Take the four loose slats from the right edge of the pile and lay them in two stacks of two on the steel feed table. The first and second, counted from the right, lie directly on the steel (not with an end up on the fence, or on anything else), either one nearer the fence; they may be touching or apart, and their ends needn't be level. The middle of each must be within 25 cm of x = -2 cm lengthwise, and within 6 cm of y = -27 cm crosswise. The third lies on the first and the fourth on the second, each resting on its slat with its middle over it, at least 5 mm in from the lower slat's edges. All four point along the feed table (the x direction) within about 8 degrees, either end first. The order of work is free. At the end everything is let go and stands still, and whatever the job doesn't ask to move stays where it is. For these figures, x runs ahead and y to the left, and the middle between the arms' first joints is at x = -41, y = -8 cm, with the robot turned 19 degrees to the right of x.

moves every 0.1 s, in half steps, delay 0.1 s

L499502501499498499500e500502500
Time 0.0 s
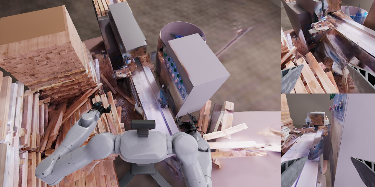C562 R576763344475524594596497527079e574717215 L431766368523558578596499472079e389704248

L495512506497492494500e502512504
L489524512497484489500e500522508
L487536515492478485500e501532514
L491548516488476481500e501540523
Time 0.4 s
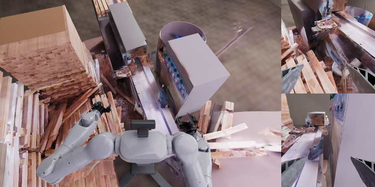C562 R576763344475524594596497527079e574717215 L429771370519559578598491483079e389708250

L495558517485474481500e501544528
L499568516482474481500e502546537
L508574510479474481500e502546542
L512578505475476483500e504542547
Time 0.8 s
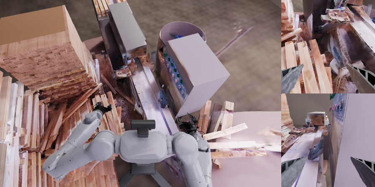C562 R576763344475524594596497527079e574717215 L428785371513568573597476506079e390716257

L518576501472480486500e502538551
L518572498473484491500e501532552
L518566495476488494500e502526551
L515556492476490497500e502520545
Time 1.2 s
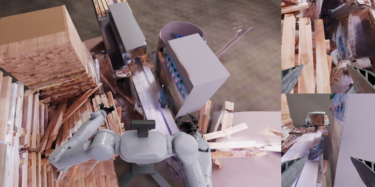C562 R576763344475524594596497527079e574717215 L431801370510580559593471524079e390722266

L511544491479492500500e502514540
L508530494486496501500e500508530
L503518497493498502500e501504517
L500506500e499500507
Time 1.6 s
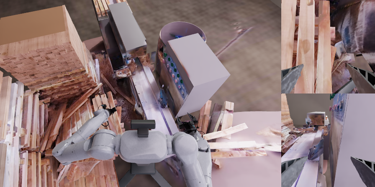C562 R576763344475524594596497527079e574717215 L433808368507587549592475531079e391725272

hold
hold
hold
hold
L501508501500500500469
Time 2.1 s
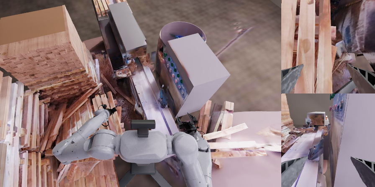C562 R576763344475524594596497527079e574717215 L433808368507587549592475531079e391725272

L503518503499500499469
L504526501499500499482
L504528501
L507530501
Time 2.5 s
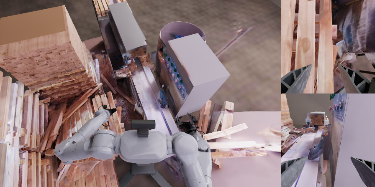C562 R576763344475524594596497527079e574717215 L433813368507587549592475531048e392728273

L507528504
L509526505
L509526508
L509526508
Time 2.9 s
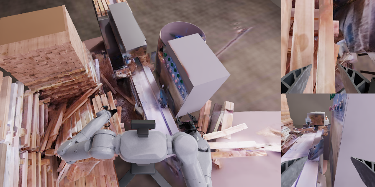C562 R576763344475524594596497527079e574717215 L435818369507587549592475531048e395732274

L507526507
L509526508
L509526508
L512524508
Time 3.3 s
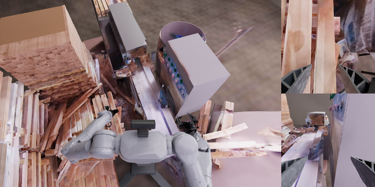C562 R576763344475524594596497527079e574717215 L436823371507587549592475531048e398736275

L510522507
L507514504
L504508501
L503504500500500500460
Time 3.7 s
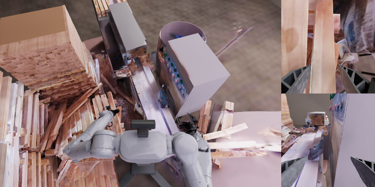C562 R576763344475524594596497527079e574717215 L437826372507587549592475531047e400738276

L503504500500500500460
L506500500500500497461
L506500500500500497461
L506500500500500497461
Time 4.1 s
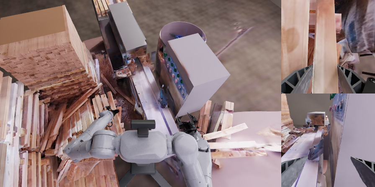C562 R576763344475524594596497527079e574717215 L436826372507587549592475532040e400738276

L506500500
L506500500
L506500500
L506500500
L506500500
L506500500
L506500500
L506500500
L506500500
L506500500
L509486502
L510472504
L517442510501500501490
L520418513
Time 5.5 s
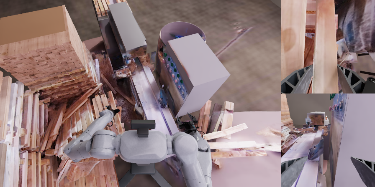C562 R576763344475524594596497527079e574717215 L438821372507588548591475533040e400738277

L557404517500502508490
L580402519498502517490
L617404523498504514490
L624408527498502514490
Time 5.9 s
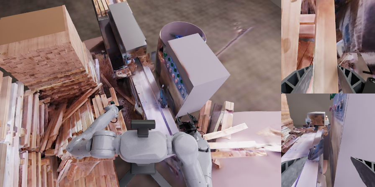C562 R576763344475524594596497527079e574717215 L451804373496590544593488534040e405742285

L635424533498502511490
L639436537499504510490
L629456536498504509490e496354734
L590464544501502520490e521330724
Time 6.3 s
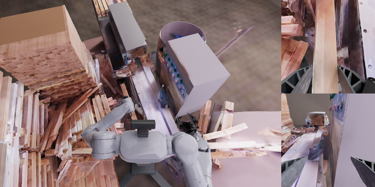C562 R576763344475524594596497527079e574717215 L480793377495591540594491532040e418742309

L555472544502498521490e543370658
L535474542506500517490e547418594
L515484525506502508490
L505494507
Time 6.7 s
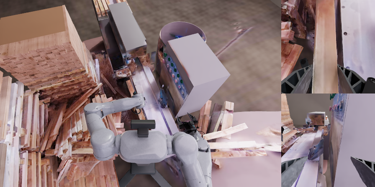C562 R576763344475524594596497527079e574717215 L488790382485590541595500532040e422724332

hold
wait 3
L513498506
L526500510
L558500520
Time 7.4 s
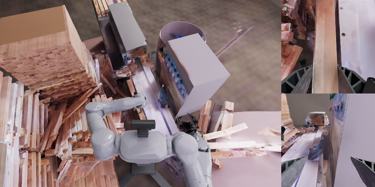C562 R576763344475524594596497527079e574717215 L490790383485590541595501532040e427723335

L582502529e579476544
L605502533e600470548
L610498543
L609508537
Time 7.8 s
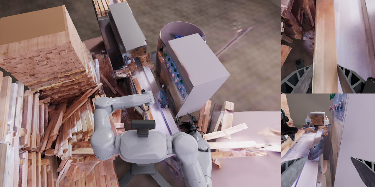C562 R576763344475524594596497527079e574717215 L509790390485590542594501533040e443721340

L602516530500504500490
L560534517e571492502
L524548503e535496500
L499538504
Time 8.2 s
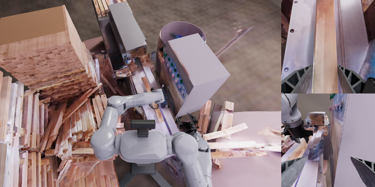C562 R576763344475524594596497527079e574717215 L522797394486590542595500531040e458720342

L500524500
L500514497
L500506497
hold
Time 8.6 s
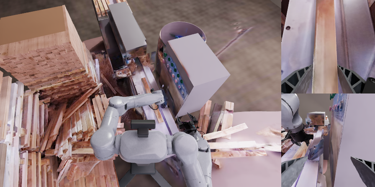C562 R576763344475524594596497527079e574717215 L522799395486590542595501531040e460721341

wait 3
L501502499500500500516
L501500499500500500516
L501500499500500500514
hold
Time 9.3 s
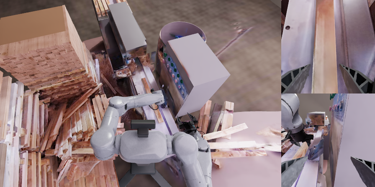C562 R576763344475524594596497527079e574717215 L522799394486590542595501531055e460721341

hold
hold
L501486499
L500472497
L500444500
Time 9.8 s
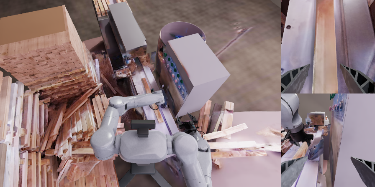C562 R576763344475524594596497527079e574717215 L523797394486590542595501531055e459719342

L499426499
L458434486504498496500e436448520
L417454473504498493500e392448515
L374480466507500495500
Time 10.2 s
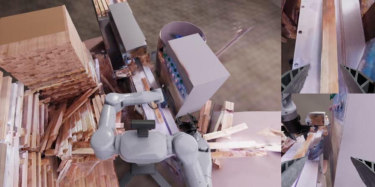C562 R576763344475524594596497527079e574717215 L515786390487590542595498532055e447713343

L365496458505500494500
L356508450504498493493
L358510452504498493493e355472439
L357522449503498494500e366474421
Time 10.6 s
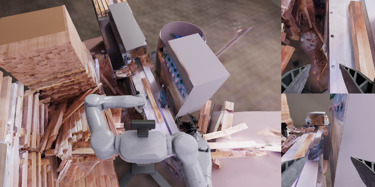C562 R576763344475524594596497527079e574717215 L488786380493589546594491532049e419709335

L359524453505496494500
L365538450504496493500
L366550448501496493500
L369558451501496493500
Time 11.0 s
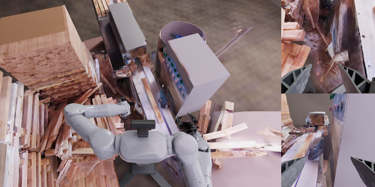C562 R576763344475524594596497527079e574717215 L462793372498587550593484531049e396705316

L372564451503496494500
L373568449503494494500
L373570449501494496500
L385562455501496496500
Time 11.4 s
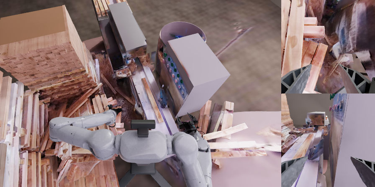C562 R576763344475524594596497527079e574717215 L439805364503584554592476532049e386701297

L396556460500496497500
L426538471499496499500
L451524480
L478510491
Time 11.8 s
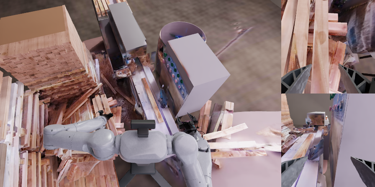C562 R576763344475524594596497527079e574717215 L425813358505584554591474533049e383699289

L488506495
hold
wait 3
L499510504
L499520510
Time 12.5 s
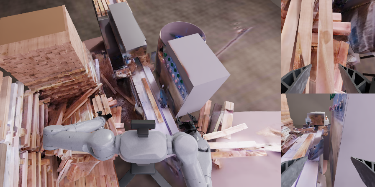C562 R576763344475524594596497527079e574717215 L423814358504584554591474533049e384700289

L502530513
L504534514
L506530511
L505526510
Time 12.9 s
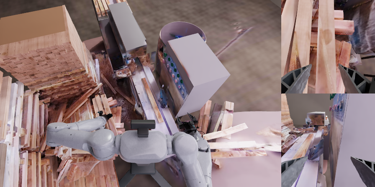C562 R576763344475524594596497527079e574717215 L424820361504584554591474533049e385703294

L505524507
L505524507
L505522507
L505522507
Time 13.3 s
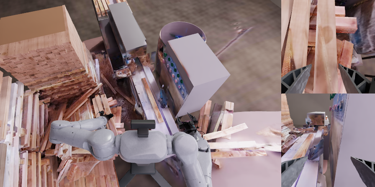C562 R576763344475524594596497527079e574717215 L425825362504584554591474533049e387706297

L502514504
L503506503
L501502501501498499460
L501502501501500499460
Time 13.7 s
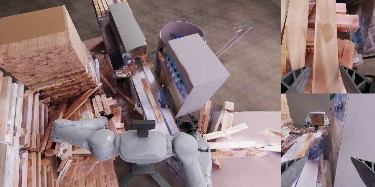C562 R576763344475524594596497527079e574717215 L425827363504584554591474533042e387707299

L500502500500500500460
L499502501500500500460
L500502500500500500460
hold
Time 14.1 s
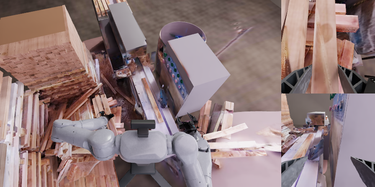C562 R576763344475524594596497527079e574717215 L425827363504584554591474533042e387707299

L501488501
L504474504
L516442512
L525418520
L557408533500500506490
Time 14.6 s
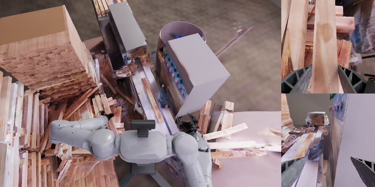C562 R576763344475524594596497527079e574717215 L427818363504585552591475534042e386704298

L585410537495502512490
L619410541495506509490
L622414544496506510490
L630426545495506512490
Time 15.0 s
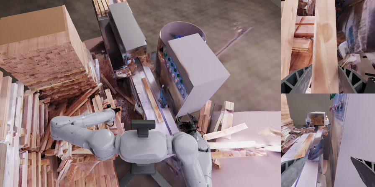C562 R576763344475524594596497527079e574717215 L445802368494588546593487535042e391704307

L635434547496506510490e570534604
L638448550498506509490e587538603
L640464546496504507490
L627474542497504506490
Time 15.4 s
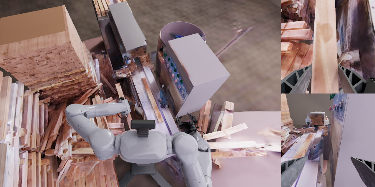C562 R576763344475524594596497527079e574717215 L470793376487590542594498534042e405709326

L614476541500504503490
L576486529
L552488520500500500490
L522492512e527480521
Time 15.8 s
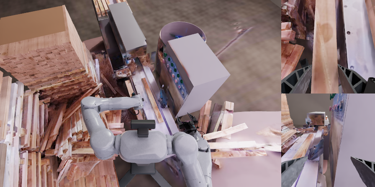C562 R576763344475524594596497527079e574717215 L486791381486590541595500532042e420711337

L510492507e512478514
L499494507
L502496504
L502496504
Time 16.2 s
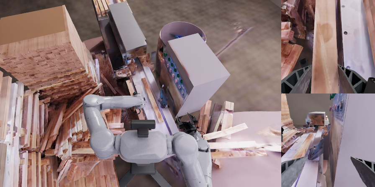C562 R576763344475524594596497527079e574717215 L487791382486590541595500532042e423709339

L502496504
L501496501
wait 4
L512500505
L523500507
L552502517
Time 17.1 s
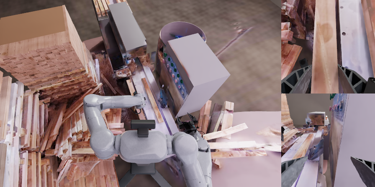C562 R576763344475524594596497527079e574717215 L490790383486590541595500532042e427709340

L575506525e579490532
L586516527e594492531
L581520533
L548536519
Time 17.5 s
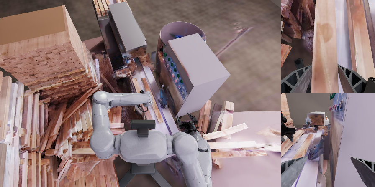C562 R576763344475524594596497527079e574717215 L505792389486590542595499533042e439709344

L517550502
L497542497
L498528496e511498502
L499514499e510490504
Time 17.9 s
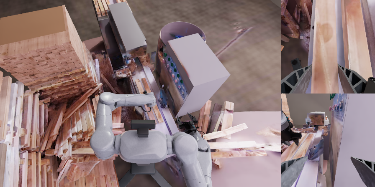C562 R576763344475524594596497527079e574717215 L508800389487590541595499533042e445712345

L496504502
L496502502
hold
L496502502
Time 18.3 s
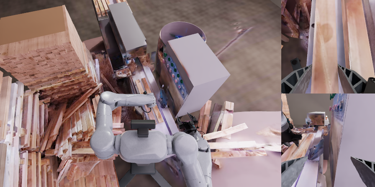C562 R576763344475524594596497527079e574717215 L508800389487590541595499532042e446711345

hold
hold
L499502501499500501516
L499500501499500501516
L499500501500500500513
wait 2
